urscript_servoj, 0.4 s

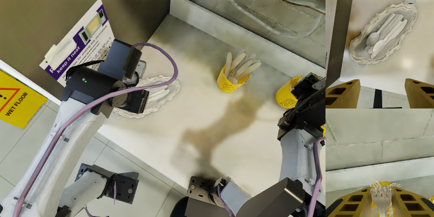R joints -23 80 44 15 2 1, 355 -433 195, 76 -54 -36, -58 -81 0, 23. L joints -7 74 73 -72 -2 -5, 251 114 200, 29 -6 -95, -22 -98 0, 55. Camera 63 12 760, 28 1 -96, 9 -100 1
servoj([-0.4037, 1.3943, 0.7688, 0.2579, 0.0299, 0.0123]) # right
rq_move(193) # right
servoj([-0.1280, 1.2899, 1.2777, -1.2585, -0.0287, -0.0883]) # left
rq_move(107) # left

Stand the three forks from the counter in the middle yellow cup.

servoj([-0.3995, 1.4751, 0.6871, 0.4537, 0.0367, 0.0314]) # right
rq_move(211) # right
